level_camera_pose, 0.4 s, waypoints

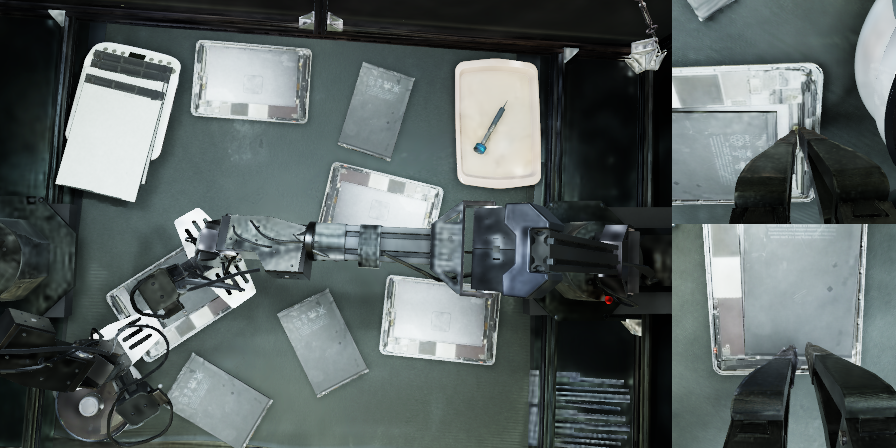R -164 794 -17, -34 92 -20, -56 -3 83, 5. L -286 825 -125, 0 100 0, -84 0 -55, 0. Camera 840, 6 100 7, 100 -6 0
R459699246466592480444497583005 L429706219500600500416500445000

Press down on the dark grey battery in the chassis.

R459703247467592480444498583004 L428707219500600500416500445000
